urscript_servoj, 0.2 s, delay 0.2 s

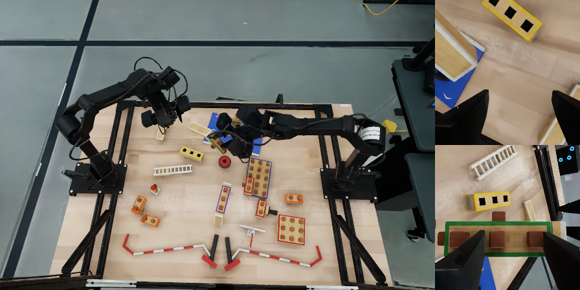R joints -16 98 69 -10 -10 -81, 109 18 180, 4 78 -62, 33 58 75, 45. L joints 47 94 77 -65 17 118, 199 198 149, -11 -29 -95, -31 92 -24, 53. Camera -307 13 1034, 42 1 -91, 2 -100 0
servoj([-0.2750, 1.7127, 1.2097, -0.1826, -0.1759, -1.4187]) # right
rq_move(111) # right
servoj([0.8265, 1.6470, 1.3394, -1.1397, 0.2910, 2.0605]) # left
rq_move(87) # left

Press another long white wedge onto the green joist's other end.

rq_move(255) # right
servoj([0.8430, 1.6390, 1.2872, -1.1346, 0.2082, 2.2125]) # left
rq_move(85) # left
